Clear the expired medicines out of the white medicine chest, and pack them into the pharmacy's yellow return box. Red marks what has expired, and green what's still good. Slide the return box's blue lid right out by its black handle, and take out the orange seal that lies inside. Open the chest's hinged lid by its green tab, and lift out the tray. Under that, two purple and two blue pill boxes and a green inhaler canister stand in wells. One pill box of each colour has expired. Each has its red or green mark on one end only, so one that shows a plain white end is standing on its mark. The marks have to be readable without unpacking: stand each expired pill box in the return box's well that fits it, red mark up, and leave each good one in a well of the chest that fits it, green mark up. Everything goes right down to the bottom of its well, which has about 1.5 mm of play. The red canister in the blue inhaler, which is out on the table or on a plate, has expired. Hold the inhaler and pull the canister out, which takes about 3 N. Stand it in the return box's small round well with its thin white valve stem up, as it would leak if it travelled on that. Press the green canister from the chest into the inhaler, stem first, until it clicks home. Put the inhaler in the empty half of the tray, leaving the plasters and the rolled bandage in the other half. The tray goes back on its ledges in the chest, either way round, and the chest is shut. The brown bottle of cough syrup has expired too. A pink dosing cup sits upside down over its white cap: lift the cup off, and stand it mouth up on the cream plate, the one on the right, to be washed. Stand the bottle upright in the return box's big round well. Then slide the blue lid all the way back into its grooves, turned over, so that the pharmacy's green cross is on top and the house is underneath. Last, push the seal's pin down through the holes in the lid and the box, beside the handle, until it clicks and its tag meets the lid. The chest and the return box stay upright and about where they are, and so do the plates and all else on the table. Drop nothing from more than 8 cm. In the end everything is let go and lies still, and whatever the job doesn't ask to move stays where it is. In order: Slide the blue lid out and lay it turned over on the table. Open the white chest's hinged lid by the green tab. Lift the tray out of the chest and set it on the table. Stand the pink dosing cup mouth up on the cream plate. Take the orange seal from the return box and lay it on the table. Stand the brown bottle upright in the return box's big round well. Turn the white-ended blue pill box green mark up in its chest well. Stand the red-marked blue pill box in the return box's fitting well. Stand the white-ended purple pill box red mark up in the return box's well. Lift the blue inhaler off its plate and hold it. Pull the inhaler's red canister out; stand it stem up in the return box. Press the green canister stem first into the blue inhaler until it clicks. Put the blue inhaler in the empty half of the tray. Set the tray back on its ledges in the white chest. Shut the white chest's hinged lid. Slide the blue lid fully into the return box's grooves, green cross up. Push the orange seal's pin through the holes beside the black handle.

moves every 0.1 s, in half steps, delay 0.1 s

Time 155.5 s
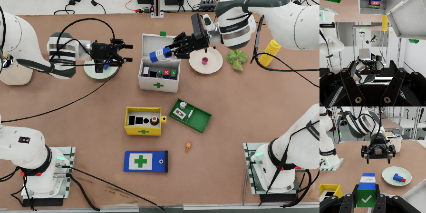C564 R507690413411544491494507600033e619601332 L469699418598519502498500600074e377603335

R508500508498502446490 L435492485505504558500
R499502512500502446490 L437494485505504558500
R489508518502504446490 L439498485505504558500
R481510521502506448490 L440500487507504558500
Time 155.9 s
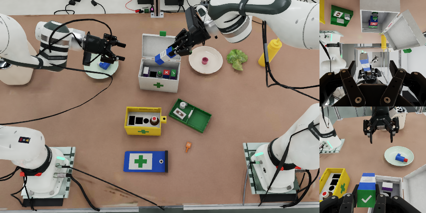C564 R510690412427567489495511599033e621600330 L460700419589546501499499600074e377600325

R471516529504508448490 L442500491507504558500
R462526534506508448490 L444498496507506558500
R450536540506506446490 L444494502508506556500
R440544541504506446490 L446492506508504556500
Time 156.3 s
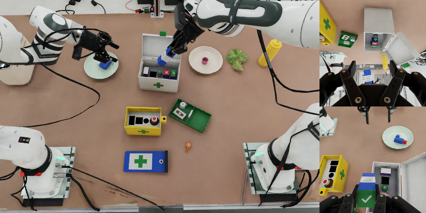C564 R508692414449586492501510599033e615602332 L450703418569572500503498600074e377598318

R432548547506506446490 L444492510508504556500
R428550551506508446490 L444492510506504556500
R426550551508508446490 L441492511506504556500
R424548551510508446490 L437492513506504556500
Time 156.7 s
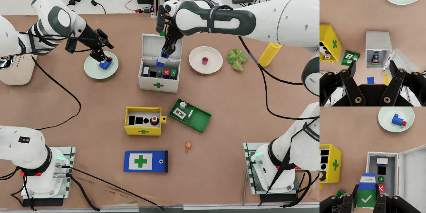C564 R502698416470595493506509599033e604607337 L443705419549587499505498600074e377598316

R428548551512506448490 L437492513506506556500
R432548551512506452490 L437492513504506556500
R444550546512504464490 L441492511502506552500
R456550542511504474490 L447492514502504546500
